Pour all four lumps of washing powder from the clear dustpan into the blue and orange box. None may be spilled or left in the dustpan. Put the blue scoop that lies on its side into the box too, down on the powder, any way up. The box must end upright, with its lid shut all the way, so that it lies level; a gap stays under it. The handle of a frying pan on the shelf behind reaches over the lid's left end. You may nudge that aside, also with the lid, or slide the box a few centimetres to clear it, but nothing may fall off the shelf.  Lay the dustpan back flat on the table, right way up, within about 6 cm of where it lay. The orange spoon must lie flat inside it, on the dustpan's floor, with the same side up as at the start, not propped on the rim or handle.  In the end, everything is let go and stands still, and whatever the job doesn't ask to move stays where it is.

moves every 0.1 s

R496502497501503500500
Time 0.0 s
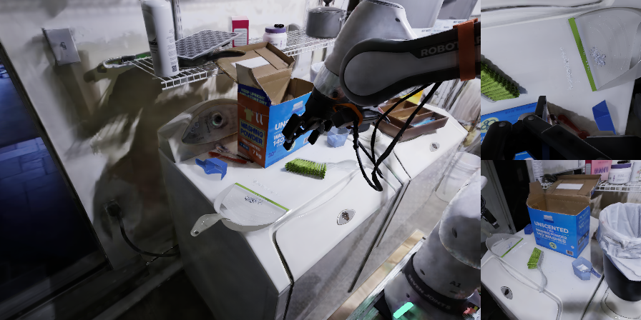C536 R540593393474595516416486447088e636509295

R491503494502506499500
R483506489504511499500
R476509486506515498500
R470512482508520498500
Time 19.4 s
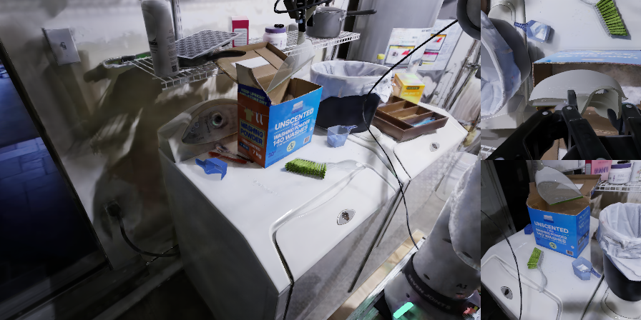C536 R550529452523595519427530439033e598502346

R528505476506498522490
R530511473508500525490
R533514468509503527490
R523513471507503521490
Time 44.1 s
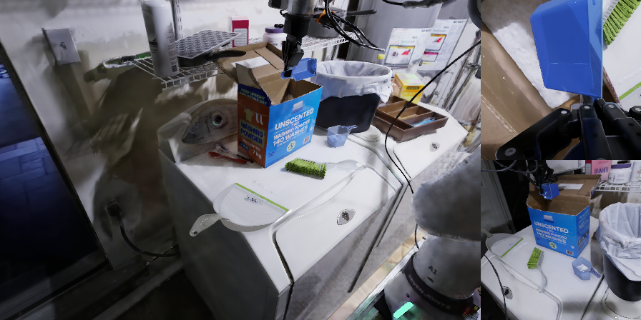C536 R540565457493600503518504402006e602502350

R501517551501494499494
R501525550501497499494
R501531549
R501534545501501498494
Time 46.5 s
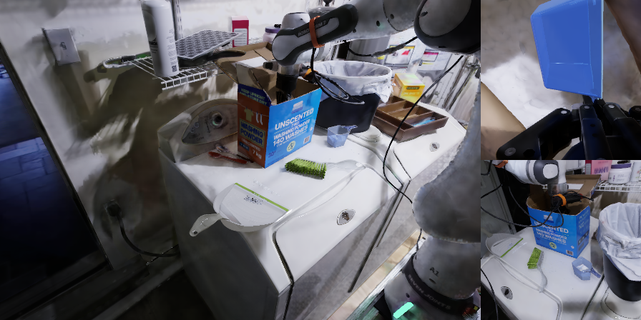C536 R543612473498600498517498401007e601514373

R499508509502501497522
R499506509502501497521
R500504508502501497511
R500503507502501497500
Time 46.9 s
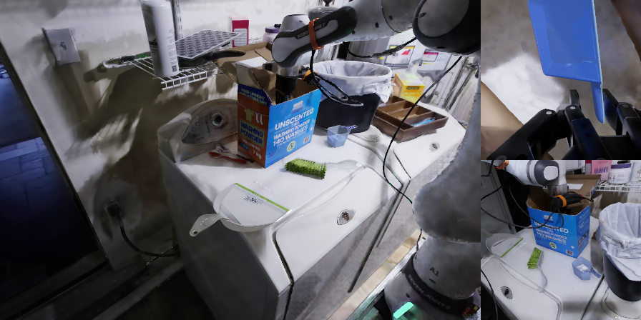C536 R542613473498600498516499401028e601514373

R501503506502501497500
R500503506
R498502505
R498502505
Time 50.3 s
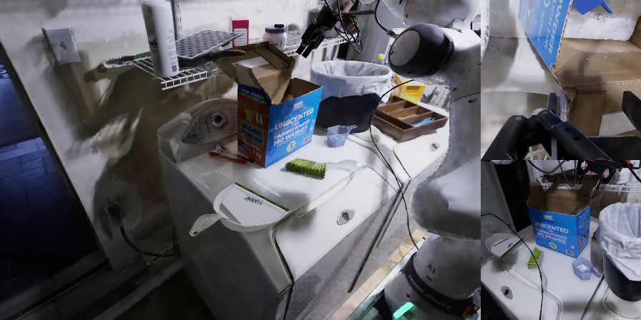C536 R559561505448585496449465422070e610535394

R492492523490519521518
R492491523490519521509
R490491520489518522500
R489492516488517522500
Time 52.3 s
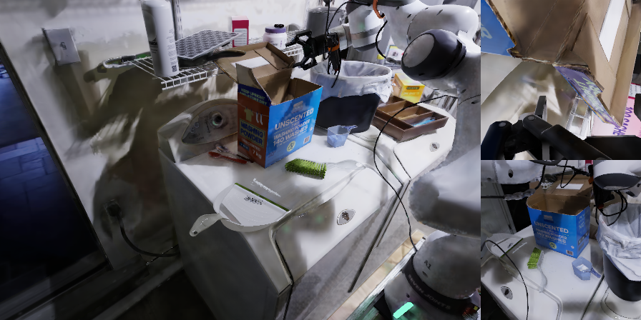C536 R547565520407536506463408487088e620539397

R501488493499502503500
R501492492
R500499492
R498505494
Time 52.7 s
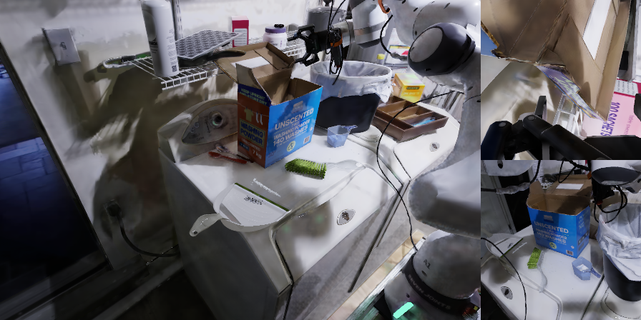C536 R549561519406534508465407488088e621536395

R497508496
R497507499
R499504501
hold
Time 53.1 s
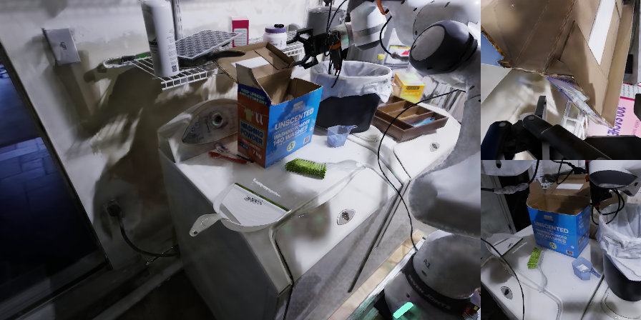C536 R548563518406535507465407490088e621535394

R501498502
R501498502
R500498502
R500498502
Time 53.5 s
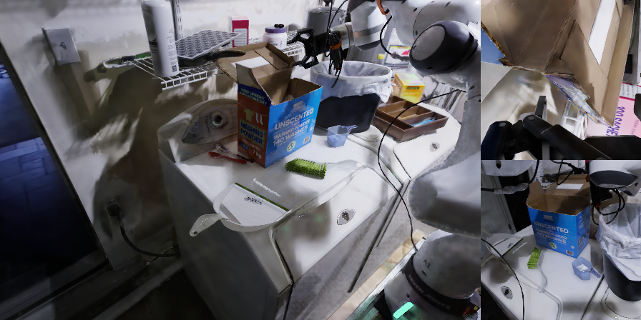C536 R548563518406534507465407489088e621535394

R500498502
R500498502
R500498502
hold
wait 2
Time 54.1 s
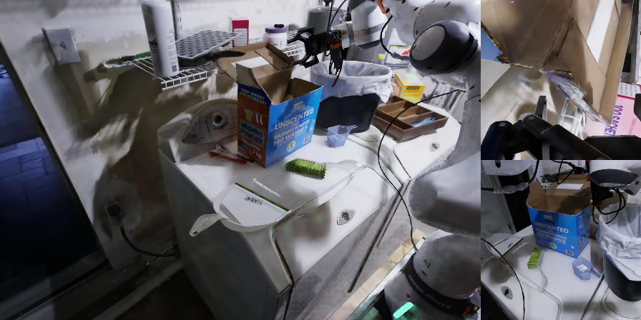C536 R548562518406534507465407488088e621535394

R499502500
R498502500
R493504501
R487505501
R477508502500499501500
R469510503
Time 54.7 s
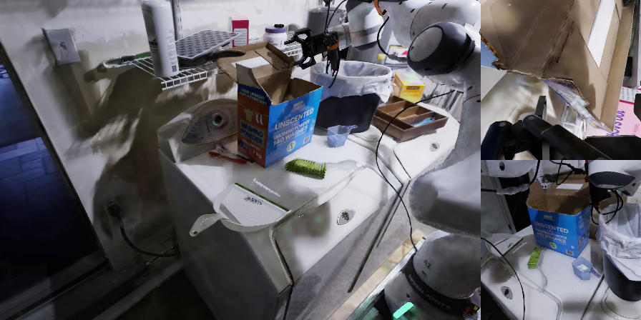C536 R545563518406534506466407489088e620536394

R468510506
R470508507
R480503507
R489498507
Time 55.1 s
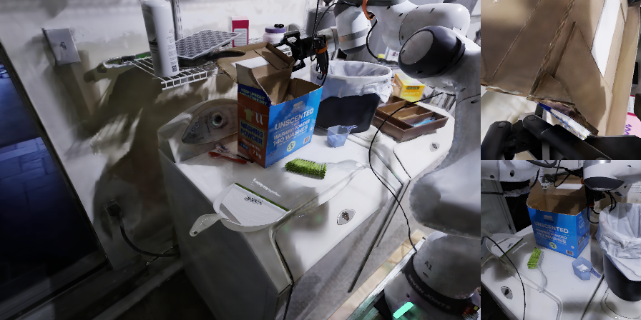C536 R535566518406533505467407488088e617538396

R497492506502502501500
R500489505503501502500
R502485503507501506500
R502482501511500509500
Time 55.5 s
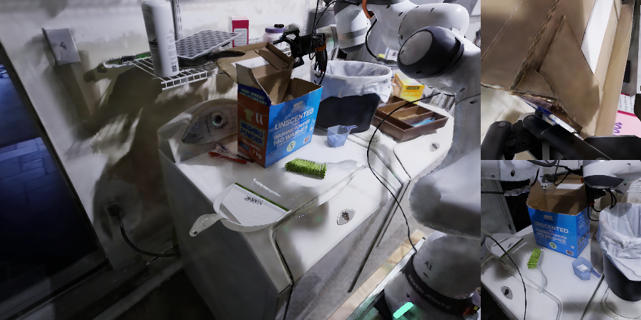C536 R534563519405530506469406484088e616538396

R503480500512500511500
R502478499512501512500
R498473501508502511500
R494469502505503509500
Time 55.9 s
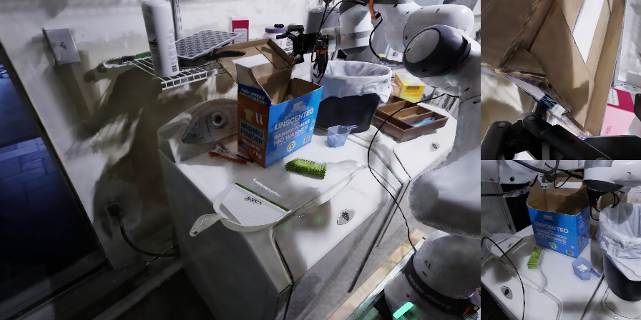C536 R535557521402519509480406474088e619538396

R490466504499504507500
R488461506495504507500
R489456505488504506500
R490452505483504506500
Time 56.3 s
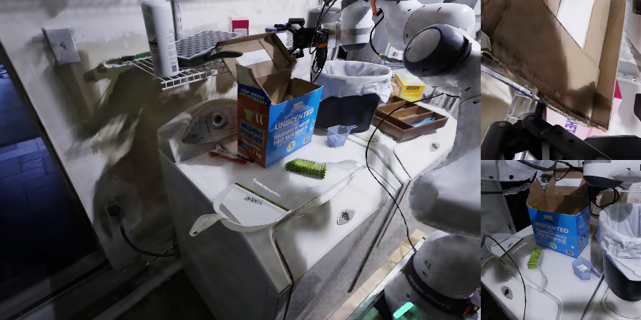C536 R535552523402515512483404478088e619538396

R493452501480504504500
R496455497478503503500
R502460489480501500500
R506465482482500496500
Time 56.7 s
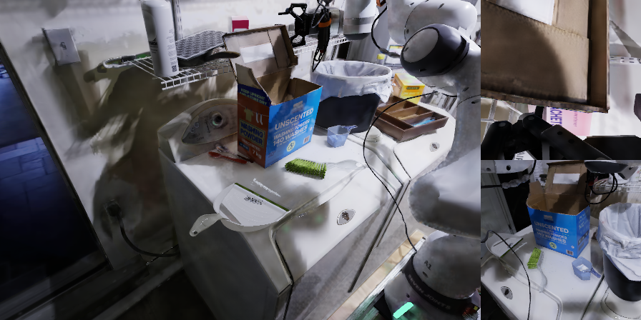C536 R535539525402512515487401497088e617538396

R512471470486500490500
R517475461490501484500
R521485452494503478500
R525496446497504473500
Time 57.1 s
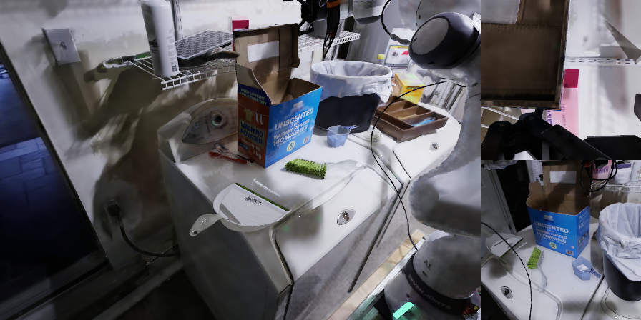C536 R540528518403522515479402505088e617530390

R521506452497504476500
R523519450498504476500
R525529449499504476500
R524532455499503479500
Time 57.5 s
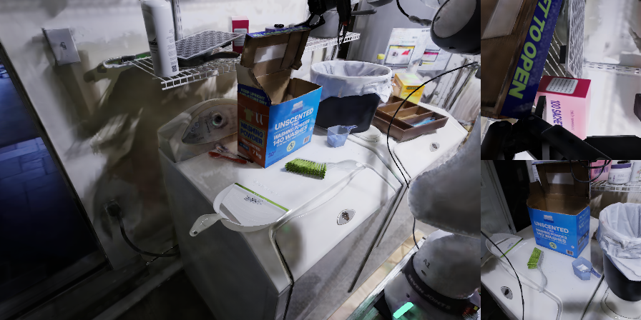C536 R544527508409538517462408504088e617517378

R525538454500503479500
R525543453501502479500
R525544457502502480500
R524549458502502480500
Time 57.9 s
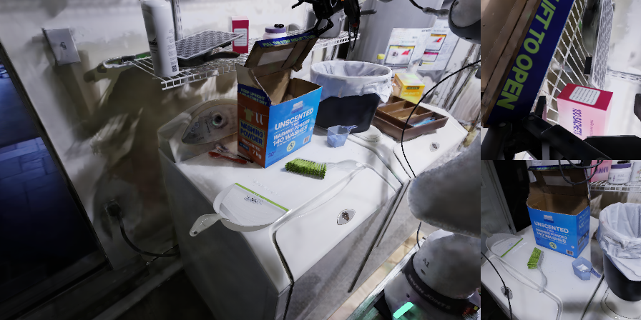C536 R548532499415550518450413502088e616510368

R523553459502502480500
R521552463502501482500
R518556463503500481500
R515559464504499481500
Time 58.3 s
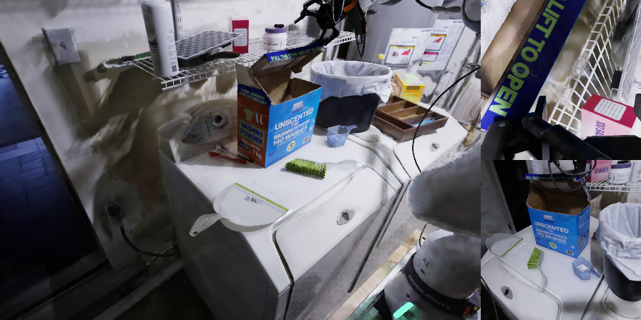C536 R552541491423561519438421500088e613505359

R513554468503499483500
R510552470504499483500
R508547473504498484500
R508542476504498485500
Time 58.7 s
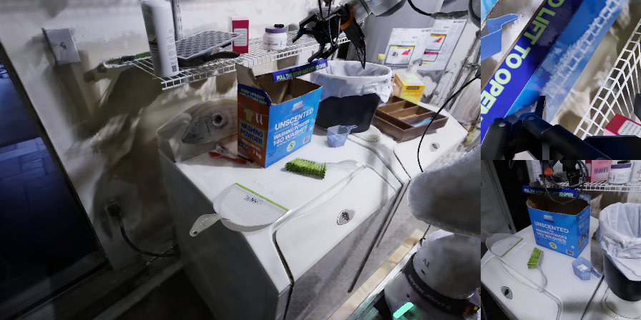C536 R552554485430569518429430496088e610503353

R509537480503499487500
R511532483503499489500
R511529486503499490500
R511524488503500491500
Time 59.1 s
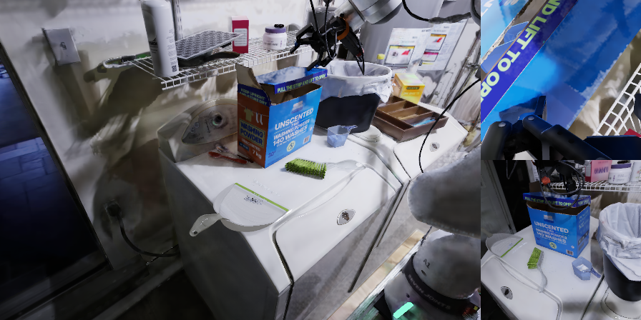C536 R551562481435574517424435492088e609502351

R511522489502500492500
R510520490502500493500
R510519490502500493500
R510519490502501493500
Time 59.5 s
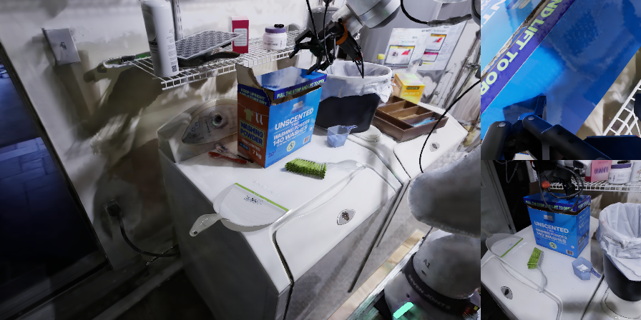C536 R551565481436575517423437491088e609502351

R510520490502501493500
R510517491502501493500
R510515491502500494500
R510515491501500494500
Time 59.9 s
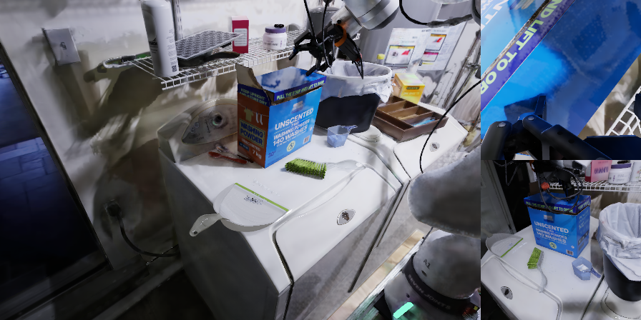C536 R551566481437576518422438491088e609502351

R511515491501501494500
R511515491501501494500
R511515491501501494500
R510515491500501495500
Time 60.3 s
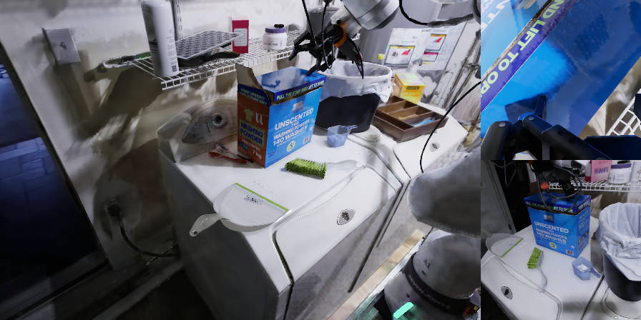C536 R551567480439577519421440490088e608502350

R510514492499500496500
R509514493499500497500
R508514494
R507513495
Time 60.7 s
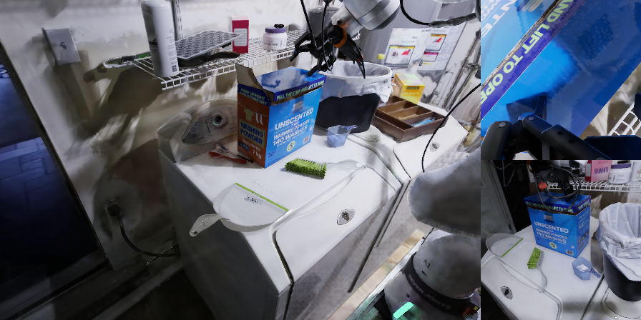C536 R552567479441578521420441489088e608501348

R506513495
R506513496
R506513496
R506513496
R506513496
R506513496
R506513496
R506513496
R506513496
R506513496
R505507490498499498500
R505501484498497497500
R502491472499495494500
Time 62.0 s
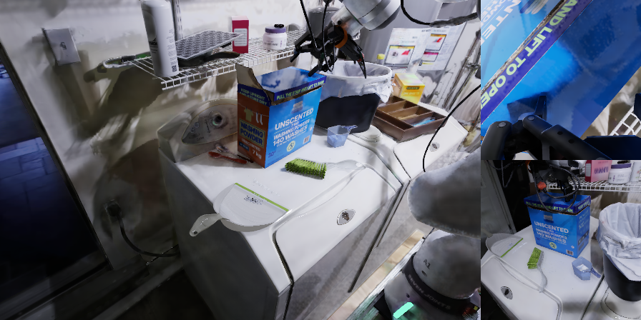C536 R552567478442579520419443488088e607501346

R499480462499492492500
R495474455501490490460
R490469453503490490460
R488469456504490491460
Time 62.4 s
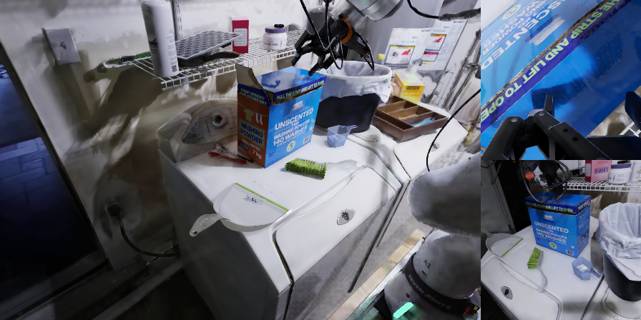C536 R551563466449585515414452481069e604500338

R485476455504490490460
R484483454504489489469
R483488457504489489479
R482491456505488488489
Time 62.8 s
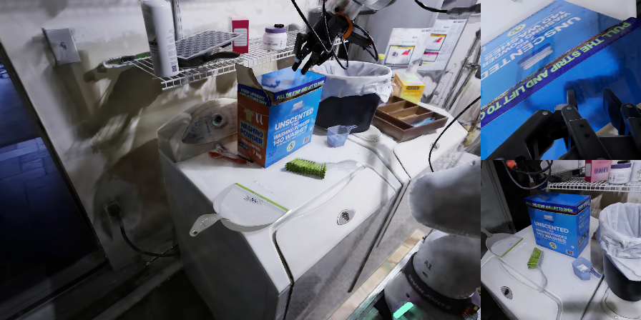C536 R547561454458590514412464470033e601499327

R481492455505487488500
R481492456505488488500
R481492455505488488500
R480492454505488487500
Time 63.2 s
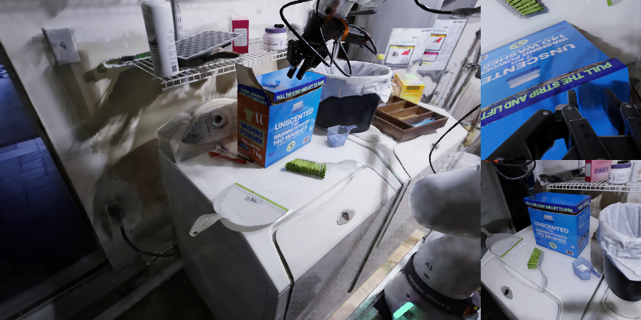C536 R542562441469594513412478458033e599500317

R481493456505488488500
R479494456505487488500
R478495457505487487500
R479496461504488488500
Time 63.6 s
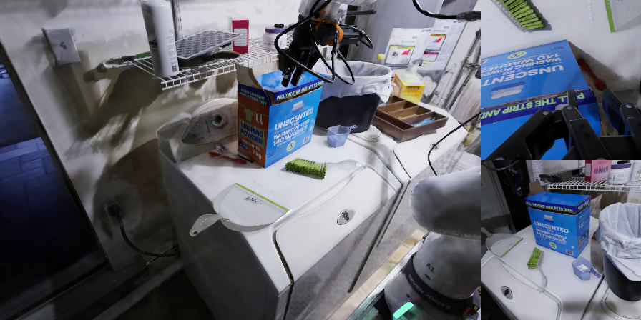C536 R536563428481597515416492446033e597502308

R475502467504489489500
R470507472503489489500
R473507480502491491500
R469512489502493492500
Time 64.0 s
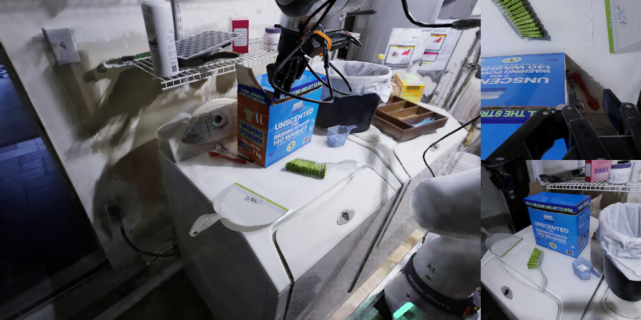C536 R531567420491598517422504437033e596503304

R466516498501494494500
R461520503501495495500
R457524509500495496500
R455525513499496496500
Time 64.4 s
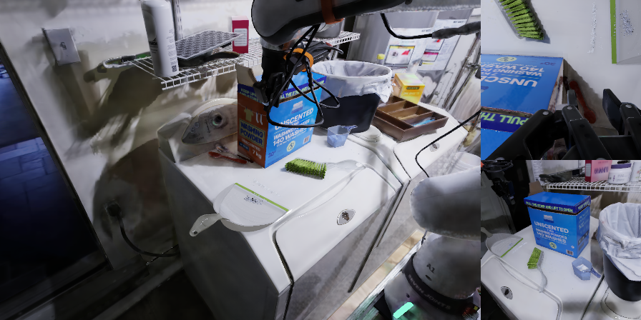C536 R523577417502598519429515431033e594502309

R453524516498496497500
R458513515498497500500
R455512516497498501500
R454512516497498501500
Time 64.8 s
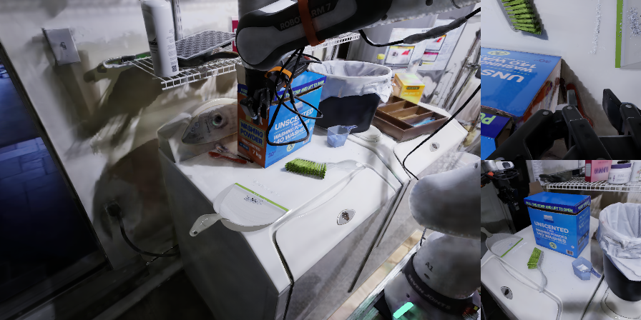C536 R517587420509598520434521428033e593501322

R449517516497497500500
R454511513496498503500
R452513513495499504500
R453515515495499503500
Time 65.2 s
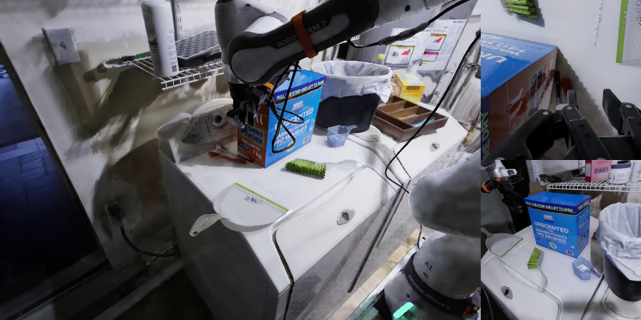C536 R509594422513597522439526425033e594501338

R451520514494499500500
R458517510493501501500
R459521512493501500500
R460523515494501498500
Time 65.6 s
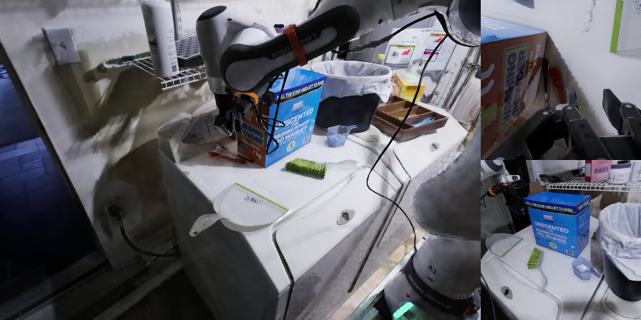C536 R499602424515596522445527421033e594508360

R459526517496501497500
R465519513496502498500
R468523518496502498500
R471524524497501498500
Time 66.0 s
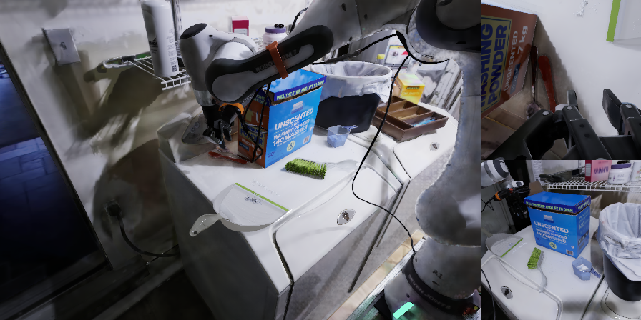C536 R491611426518596522450528418033e587516371

R473525528497501498500
R478528533497501499500
R483530538497500499500
R488529541497499500500
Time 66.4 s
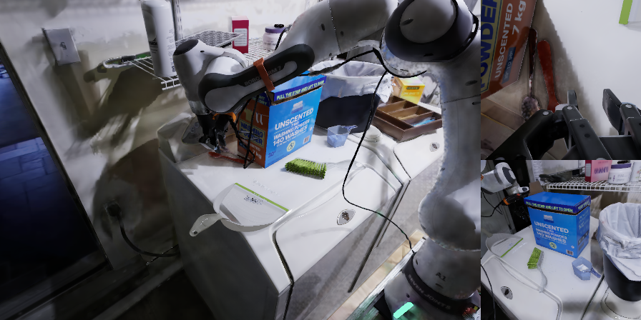C536 R487620433520596522453529416033e582524377

R492524540
R493519536498499502500
R492513532498500503500
R492509528499500503500
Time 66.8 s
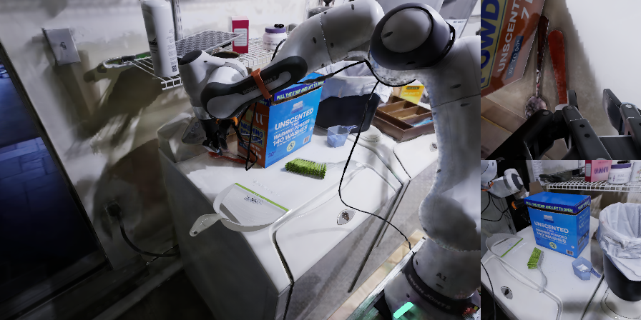C536 R487628441520596521456528415033e580529382

R493506525499501503500
R493504523499501503500
R494503521499501503500
R494503520499501503500
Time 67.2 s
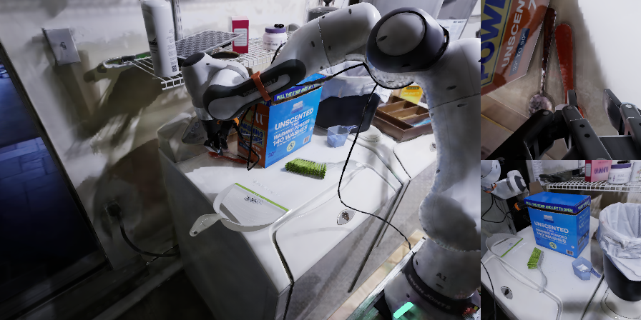C536 R487630444519596521457527414033e580531383

R494503520499501503500
R495503521499502503500
R495502519499502503500
R495501517500502502500
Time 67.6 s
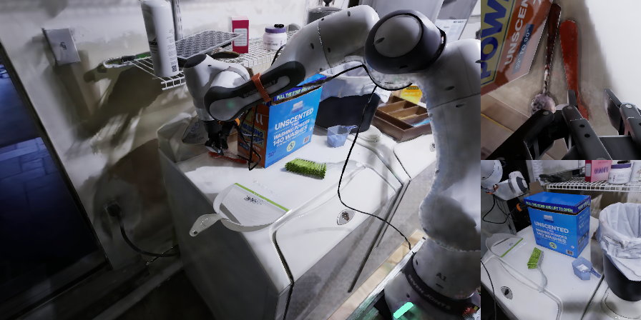C536 R488631446518596521458527413033e580531384

R494499515500502502500
R494498514500503502500
R494498513499503502500
R494498513499503502500
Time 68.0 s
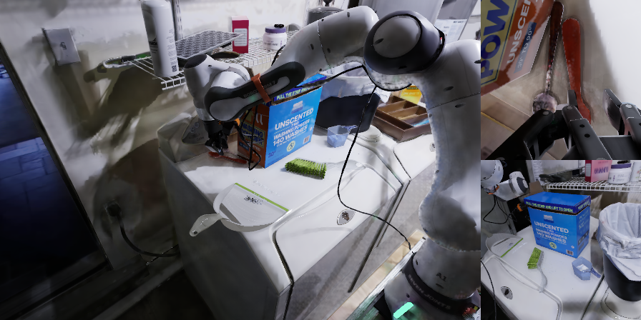C536 R488631447518596521458527413033e580532385

R494498511499503502500
R495499508
R496499503
R498499500
